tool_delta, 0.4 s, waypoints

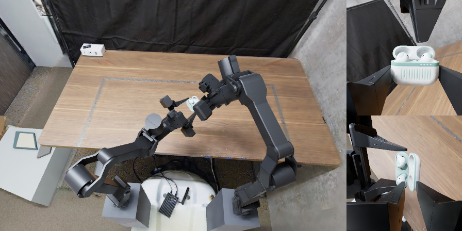R 112 605 455, -47 82 33, 65 7 75, 15. L 70 638 469, 75 -11 66, 58 58 -56, 56. Camera 898, 0 83 55, 100 0 0

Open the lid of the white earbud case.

R494486505500500500503 L500500500500500500490
